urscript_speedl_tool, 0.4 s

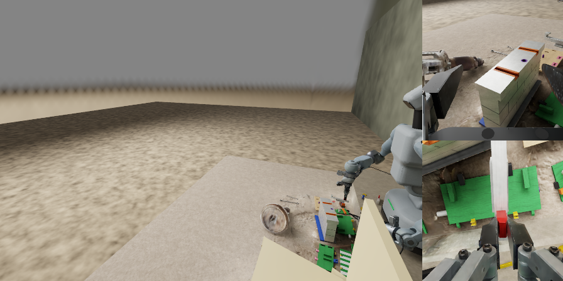R 1134 976 1587, 0 100 -1, 57 1 82, 10. L 983 878 1240, -29 16 94, 96 6 29, 81. Camera 1219, 0 28 96, 100 0 0

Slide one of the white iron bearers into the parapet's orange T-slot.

speedl(in_tool([0.009, -0.067, 0.004, 0.01, 0.01, -0.40]), a=5) # right
rq_move(255) # right
speedl(in_tool([0.000, 0.000, 0.000, 0.00, 0.00, 0.00]), a=5) # left
rq_move(54) # left
